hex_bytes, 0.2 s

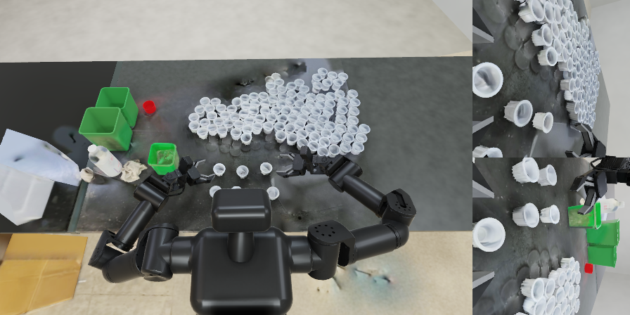R 182 1082 521, -87 42 24, 26 0 96, 81. L -142 1082 502, 75 42 51, 57 -1 -82, 81. Camera 1195, -1 89 46, 100 2 0

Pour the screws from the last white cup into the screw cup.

8008008008008008003A27F98087C18008008003A9
